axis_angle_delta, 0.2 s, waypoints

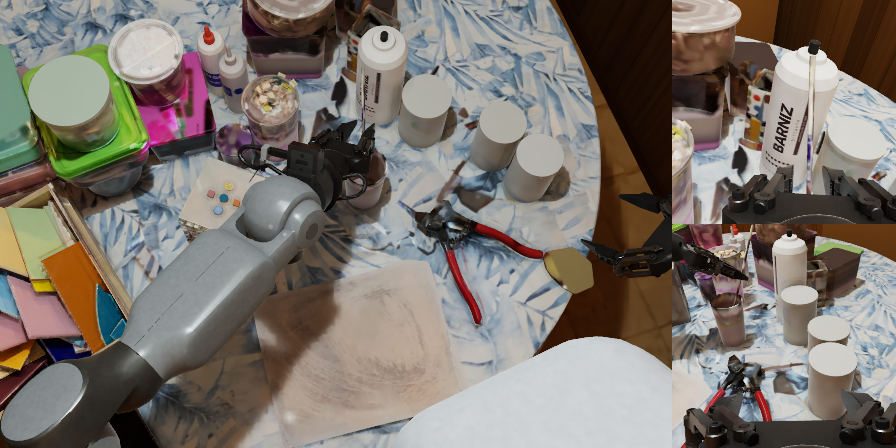R 300 -443 198, 76 33 -57, 39 -92 -1, 89. L 592 -219 146, 53 -65 -55, -68 -71 18, 29. Camera 84 63 1270, 32 -15 -94, -42 -91 0

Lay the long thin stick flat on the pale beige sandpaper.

left position: 0.2 -0.2 -0.3; rotation: 0.84 -0.05 -0.55 0.1; gripper: 2.9
